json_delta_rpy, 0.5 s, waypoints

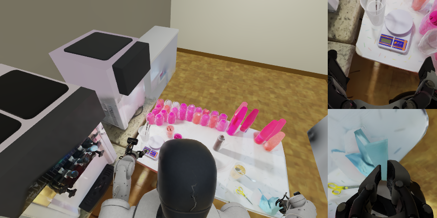R 150 -748 85, 16 -17 -97, -92 -39 -8, 9. L 455 247 271, 80 -12 -59, -16 -99 -1, 121. Camera -77 49 1285, 68 1 -73, 3 -100 1

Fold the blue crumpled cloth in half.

{"right": {"position": {"x": -9.3, "y": -10.5, "z": -31.9}, "rotation": {"roll": 0.2, "pitch": -0.2, "yaw": 2.8}, "grip": 0.00}}
